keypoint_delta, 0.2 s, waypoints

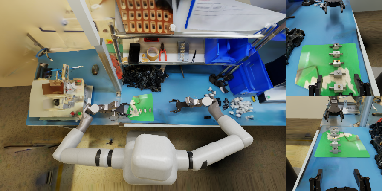R 207 1104 276, -94 35 -5, -6 0 100, 69. L -118 1119 256, 90 42 5, 6 0 -100, 69. Camera 1203, -1 95 32, 100 1 0

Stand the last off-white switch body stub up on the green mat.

done
